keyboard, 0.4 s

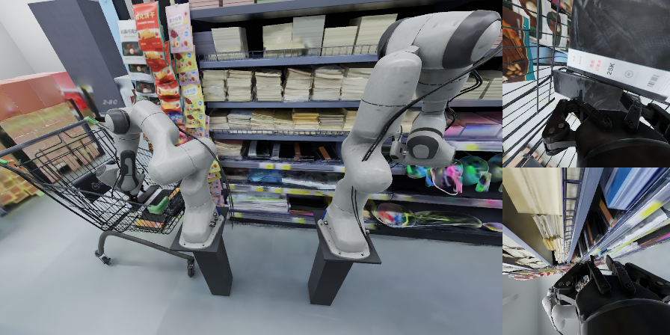R 506 524 804, -64 35 68, 24 94 -26, 35. L -786 847 875, 11 94 33, -1 33 -94, 86. Camera 689, -3 58 81, 100 6 0

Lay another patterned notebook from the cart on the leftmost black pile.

L> d1 f4 w2 i2 e1 x1
